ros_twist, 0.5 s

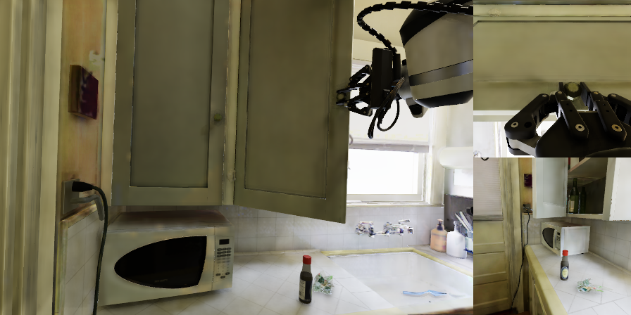R 495 -110 724, 100 -6 0, 0 0 100, 31. Camera 89 516 529, 84 -55 0, -54 -84 5

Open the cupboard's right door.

twist: {linear: {x: -0.026, y: 0.138, z: 0.000}, angular: {x: 0.01, y: 0.00, z: 0.06}}
gripper: {position: 0.000}
